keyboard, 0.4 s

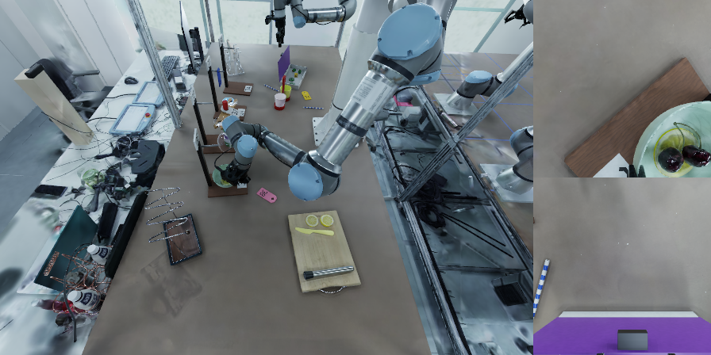R 120 755 1755, 12 99 -4, 32 0 95, 55. L -130 916 653, -23 96 14, -81 -27 52, 3. Camera 996, 2 80 59, 100 -2 0

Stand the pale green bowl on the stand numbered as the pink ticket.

R> x1 L> a4 f10 w1 k1 q1 z23
